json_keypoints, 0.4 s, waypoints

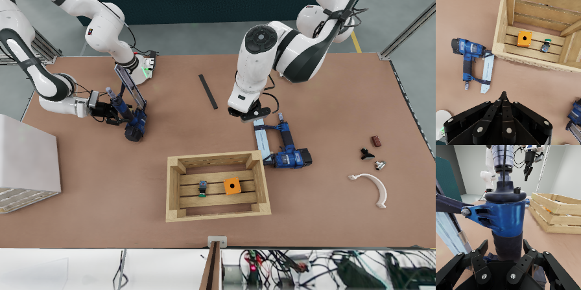R 365 -440 154, -4 92 -38, 99 7 8, 86. L 479 117 315, -1 0 -100, 27 -96 0, 0. Camera 824 27 937, -34 -2 -94, 0 100 -2
{"right": {"points": [368.8, -550.3, 200.1, 311.8, -443.3, 149.9, 417.2, -435.8, 158.3]}, "left": {"points": [479.4, 117.0, 435.3, 481.3, 107.2, 315.3, 475.9, 126.4, 315.3]}}

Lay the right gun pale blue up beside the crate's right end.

{"right": {"points": [374.1, -546.6, 202.2, 341.2, -435.8, 157.0, 403.5, -432.7, 162.8]}, "left": {"points": [479.5, 117.0, 435.5, 481.4, 107.1, 315.5, 475.9, 126.7, 315.5]}}
